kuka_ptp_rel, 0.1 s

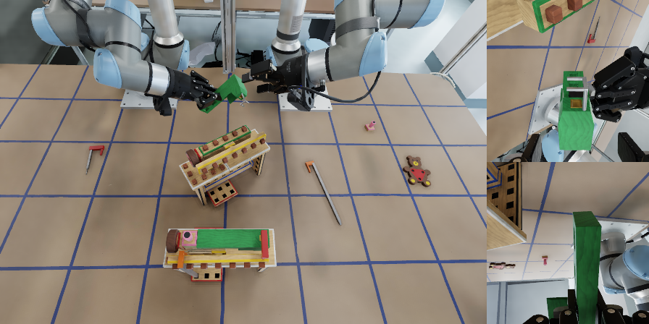R joints 91 -96 114 -79 -38 60, 332 -22 295, -32 78 -54, -94 -32 9, 17. L joints -84 -83 -104 -118 42 14, 357 75 360, -30 -78 -55, 29 -62 73, 73. Camera 869 24 809, -50 5 -87, 2 100 4

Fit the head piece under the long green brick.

R: GRIP(0.0)
L: GRIP(72.7)
